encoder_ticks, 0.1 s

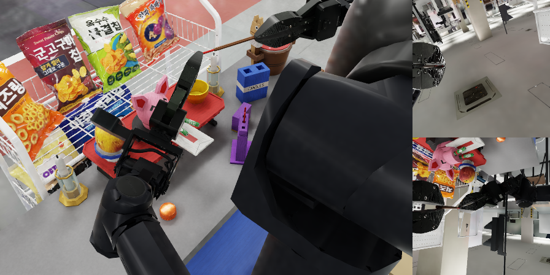R joints -64 -108 95 -136 34 -21 -26, 317 -165 342, 51 85 -12, 2 13 99, 6. L joints -8 21 -18 -97 88 49 -44, 383 -49 325, 18 -87 46, -43 35 83, 4. Camera -13 426 726, 44 -55 -71, -78 -62 0
1319,821,3125,505,2439,1815,1747,6,1963,2284,1844,942,3049,2608,1546,4

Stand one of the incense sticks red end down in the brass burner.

1319,822,3125,506,2441,1814,1747,0,1963,2284,1844,942,3049,2608,1546,25
